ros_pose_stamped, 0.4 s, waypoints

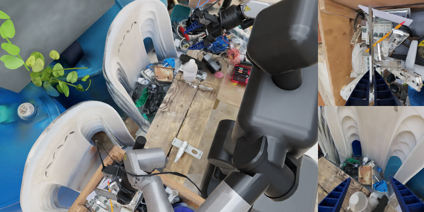R 335 -313 259, 72 44 -54, 51 -86 -1, 81. L 348 408 175, 16 46 -87, -6 -88 -47, 7. Camera 196 433 1295, 14 -36 -92, -94 -35 0
right_pose: {position: {x: 0.3346, y: -0.3131, z: 0.2585}, orientation: {x: -0.846, y: -0.229, z: -0.464, w: 0.132}}
right_gripper: {position: 0.0806}
left_pose: {position: {x: 0.3481, y: 0.4076, z: 0.1747}, orientation: {x: -0.967, y: 0.050, z: -0.069, w: 0.241}}
left_gripper: {position: 0.0070}

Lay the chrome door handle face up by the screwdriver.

right_pose: {position: {x: 0.3271, y: -0.2665, z: 0.2837}, orientation: {x: -0.834, y: -0.252, z: -0.466, w: 0.156}}
right_gripper: {position: 0.0716}
left_pose: {position: {x: 0.3497, y: 0.3992, z: 0.2123}, orientation: {x: -0.966, y: 0.047, z: -0.074, w: 0.242}}
left_gripper: {position: 0.0000}
